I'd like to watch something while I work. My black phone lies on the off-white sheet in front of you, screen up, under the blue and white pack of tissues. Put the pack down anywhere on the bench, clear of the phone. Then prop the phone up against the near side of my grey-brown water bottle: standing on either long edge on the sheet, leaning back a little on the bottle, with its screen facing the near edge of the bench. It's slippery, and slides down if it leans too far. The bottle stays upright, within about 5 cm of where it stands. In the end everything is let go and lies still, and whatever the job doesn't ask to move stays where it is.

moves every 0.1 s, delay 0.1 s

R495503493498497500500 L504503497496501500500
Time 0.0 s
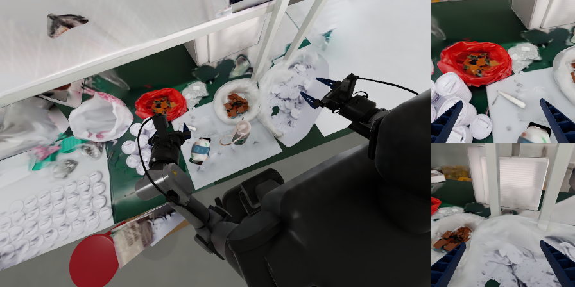C577 R607648351437529573575499566101e652632234 L456651304487559580598496518101e500642207

R490506486496495499500 L509506494493502500500
R479513471493490498500e521485495 L518510490486505500500e474488490
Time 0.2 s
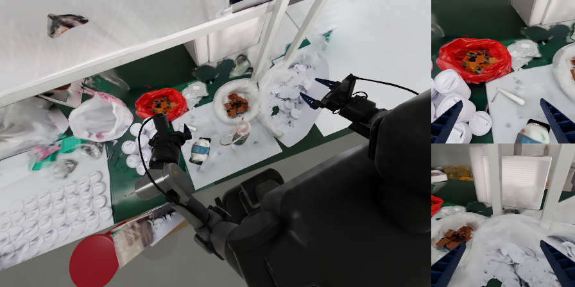C577 R605649349435531570573500568101e654630234 L457653303488563577598497517101e497641207

R470517459490485498500e526481495 L525516485479507500500e454475482
R467522452488483497500 L528519481476508501500
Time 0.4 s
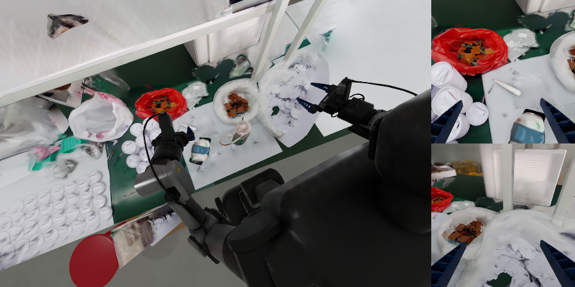C577 R599653341429536560566504575101e657628233 L462656300492573567599498514101e489636204

R466521452488483497500 L529520480476508500500
R465520451488483498500 L529520480475509500500e439440503
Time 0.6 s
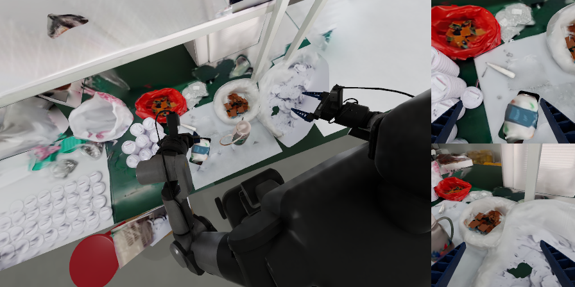C577 R592657331423542548556510582101e660626233 L469660296496584554600499510101e477626202

R465520451488483498500 L527521480475509501500e447439519
R469518456489485498500 L523518483478508501500
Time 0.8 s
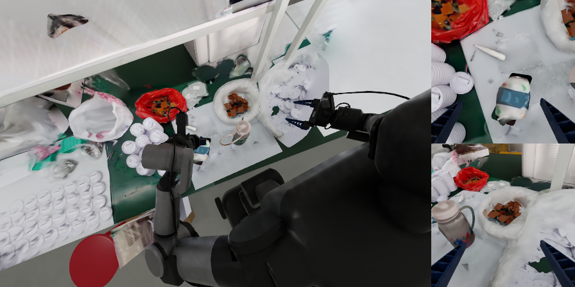C577 R585662321419547534547517587101e662625235 L475664291499593538600499504101e467615205

R472514462491486498500 L519516486481507501500
R480509474494490499500 L513511491487505501500e486474525
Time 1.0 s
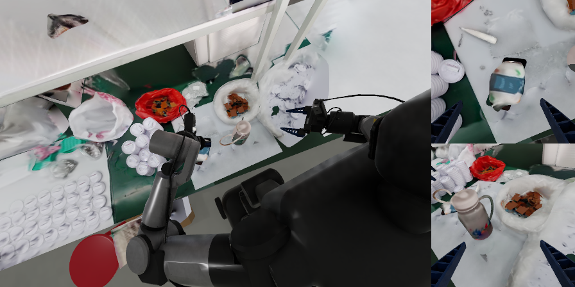C577 R579665313417551523538522590101e663625236 L480668288501597525600499499101e462608211

R487505484497494500500 L507506494492503501500e492482516
R495503493498497500500 L503503498496501500500
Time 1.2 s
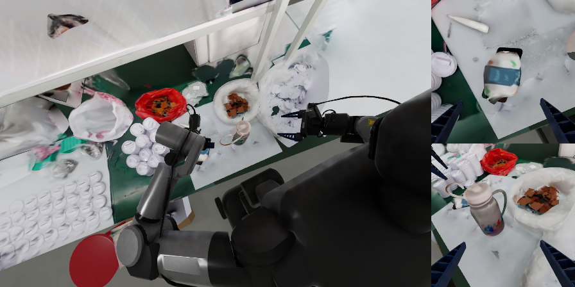C577 R576666310416551518534524591101e663626238 L481669287501598519600500497101e460604214

R499502498
R500500500
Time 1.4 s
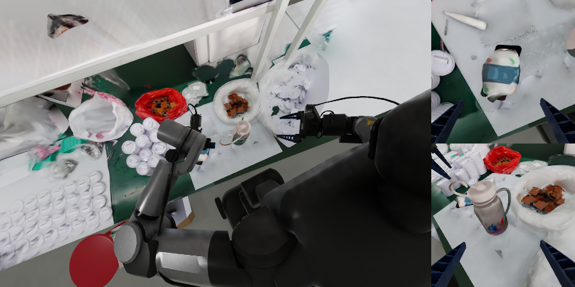C577 R576666309416551517533525591101e663626238 L481669287501598518600500497101e460603216

hold
hold
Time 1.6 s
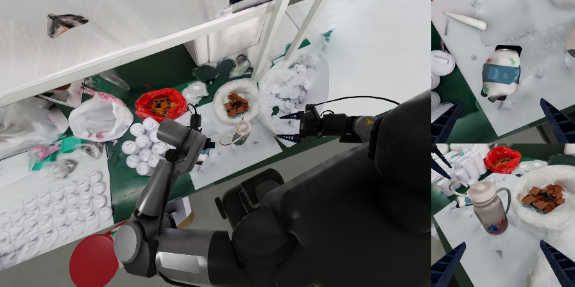C577 R576666309416551516533525591101e663626238 L481669287501598517600500497101e460604216

L500509500
L499518500
L500539500
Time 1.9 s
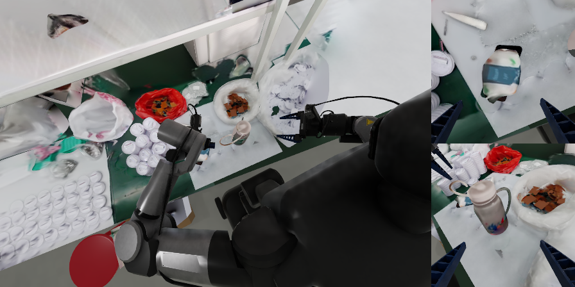C577 R576666309416551516533525591101e663626238 L481673287501598517600500496101e461605216

L500555501e505511500
L502563498e507514502
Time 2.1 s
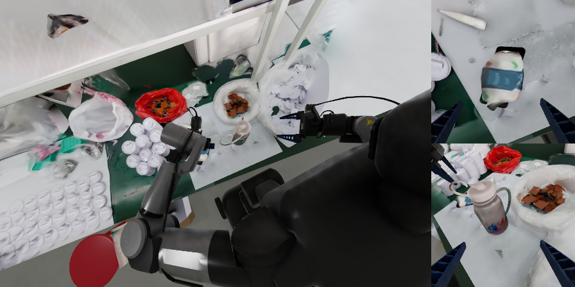C577 R576666309416551516533525591101e663626238 L482684288501598518600499496101e462608216

L498562499499499501500
L501548499
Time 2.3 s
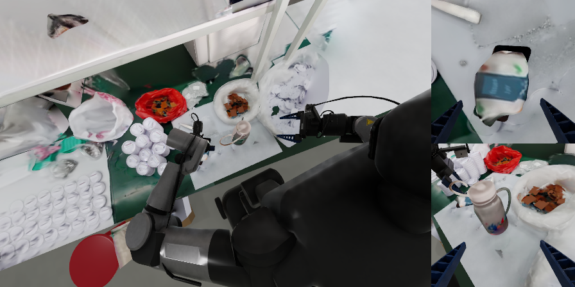C577 R576666309416551516533525591101e663626238 L481696288500598518600500497101e464612216

L501533497
L500518500
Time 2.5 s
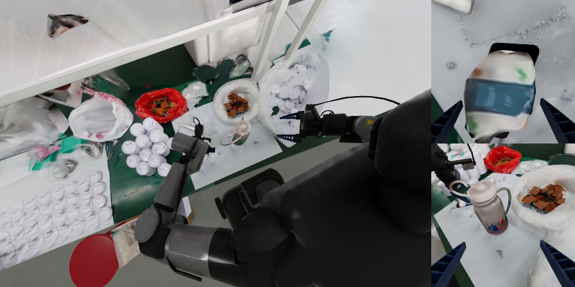C577 R576666309416551516533525591101e663626238 L481703288500598517600500497101e466615217

L500511499
L500505500
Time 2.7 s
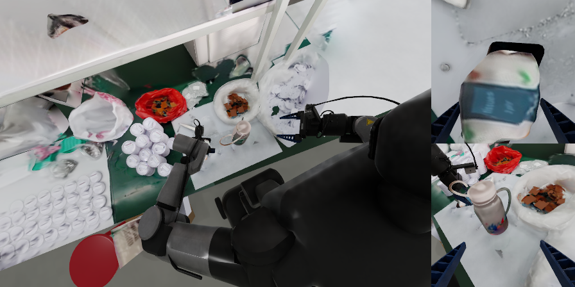C577 R576666309416551516533525591101e663626238 L481706288500599517600500497101e467616217

L500502500
hold
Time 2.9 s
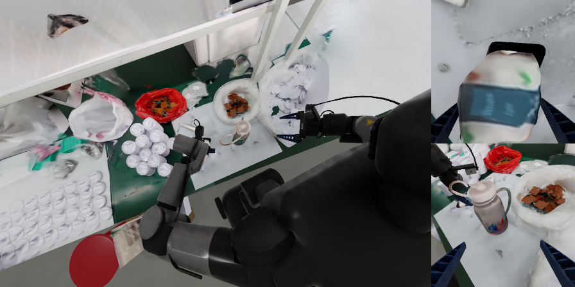C577 R576666309416551516533525591101e663626238 L481706287500599517600500497101e467616217

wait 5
L499500500501500500494
L500500500500500500494
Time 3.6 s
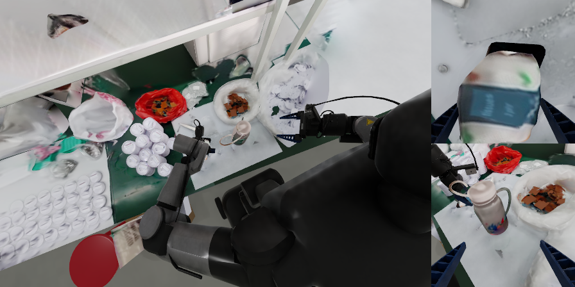C577 R576666309416551516533525591101e663626238 L481706288500598518600500497099e467616217

L500500499500500500488
L500499500500500500488
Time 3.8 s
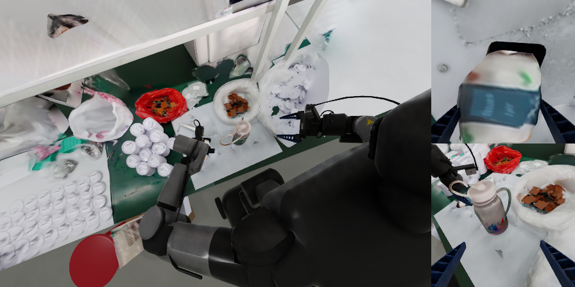C577 R576666309416551516533525591101e663626238 L481706288500598517600500497093e467617217

L500500500500500499488
L499500500500500500488
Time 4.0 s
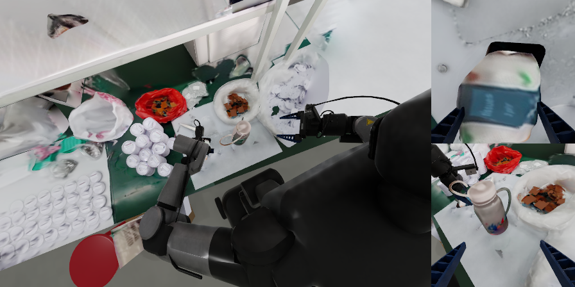C577 R576666309416551516533525591101e663626238 L481706287501598517600500497084e467617217

L499500500500500500488
L500500500500500500488
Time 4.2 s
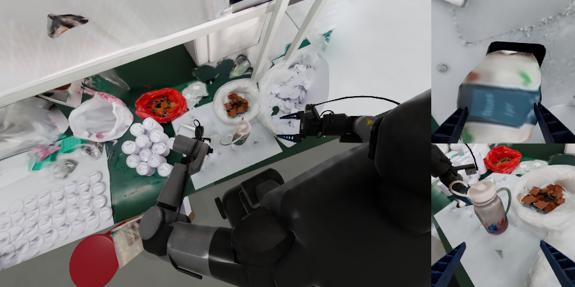C577 R576666309416551516533525591101e663626238 L481706287500598517600500497075e467616217

L500500500500500500488
L500500500500500500488
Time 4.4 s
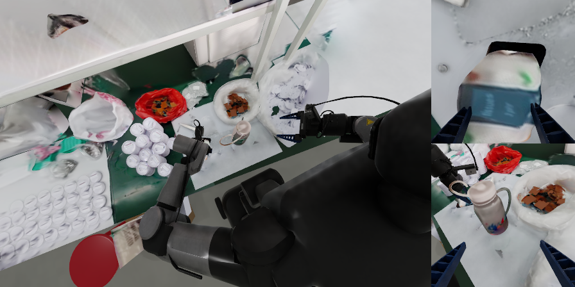C577 R576666309416551516533525591101e663626238 L481706287500598517600500497068e467616217

L500500500500500500488
L500500500500500500488
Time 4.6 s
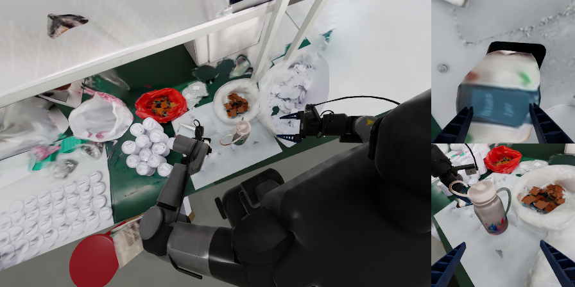C577 R576666309416551516533525591101e663626238 L481706287500598517600500497067e467616217

L500500500500500500494
L500500500500500500494
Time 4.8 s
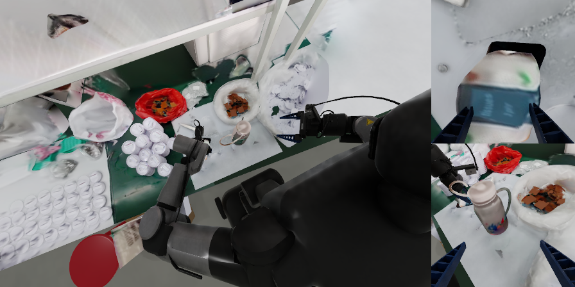C577 R576666309416551516533525591101e663626238 L481706287500598517600500497067e467616217

L501494499500500500494
L501488498500500500504
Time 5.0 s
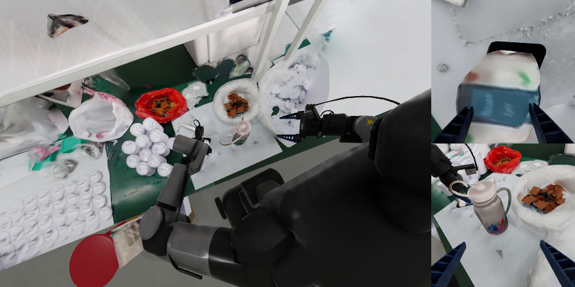C577 R576666309416551516533525591101e663626238 L481706287500598517600500497067e467616217

L507483491500497500500
L513480483500495500500
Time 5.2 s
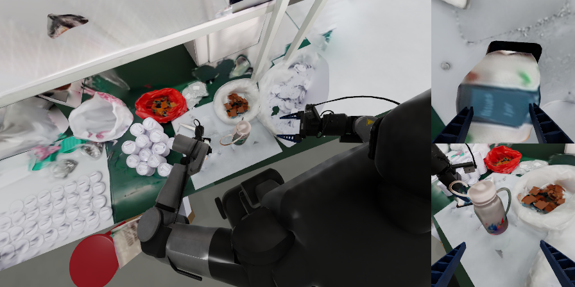C577 R576666309416551516533525591101e663626238 L482702286500598518600500500067e466615215

L523490468500491500500
L529500458500486500500
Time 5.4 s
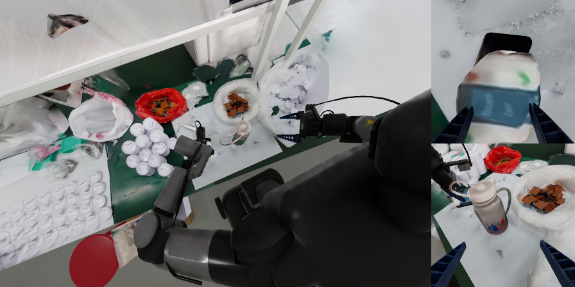C577 R576666309416551516533525591101e663626238 L486699281498598519600500507067e465614210

L533509454499487499500
L530511458499488499500e508506474
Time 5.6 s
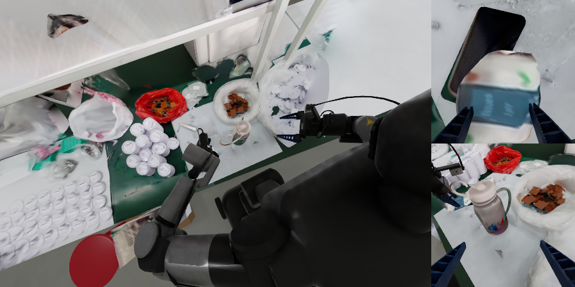C577 R576666309416551516533525591101e663626238 L493700272497598518599500517067e467615205

L521516471499493499500e508507483
L512521483
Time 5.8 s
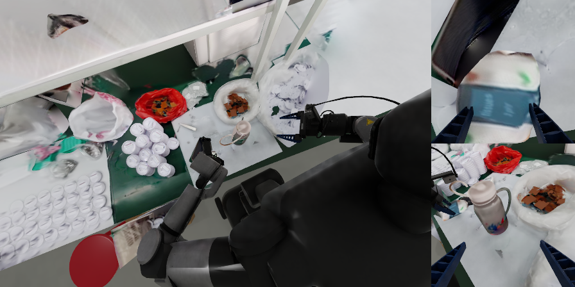C577 R576666309416551516533525591101e663626238 L497703265496598517597500523067e468617201

L506517492
L504511494
